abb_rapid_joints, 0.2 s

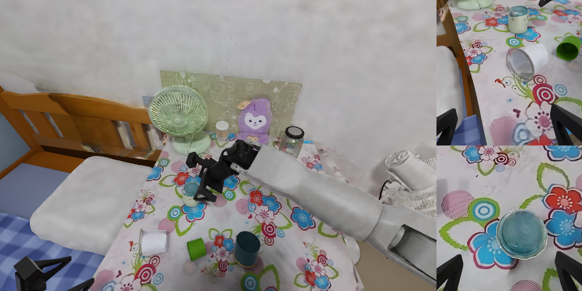R joints -53 -25 68 86 -25 -45 42, 601 120 106, 9 62 -78, 99 -14 0, 89. L joints -47 25 35 -127 23 19 45, 337 388 124, 76 -49 -42, -54 -84 0, 89. Torso joints -380. Base. Camera 158 60 683, 75 0 -66, 0 -100 1
T_ROB_R: MoveAbsJ [-52.9,-25.2,67.8,86.3,-24.6,-44.8,42.0], vmax, fine, tool0;
T_ROB_R: g_MoveTo 89.0;
T_ROB_L: MoveAbsJ [-47.1,24.9,34.8,-126.7,23.2,19.4,45.0], vmax, fine, tool0;
T_ROB_L: g_MoveTo 89.0;
Set_torso [-380.0];
Set_base [0.0,0.0,0.0];

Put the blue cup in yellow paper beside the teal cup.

T_ROB_R: MoveAbsJ [-52.2,-25.5,67.0,84.3,-24.9,-43.4,41.6], vmax, fine, tool0;
T_ROB_R: g_MoveTo 89.6;
T_ROB_L: g_MoveTo 90.0;
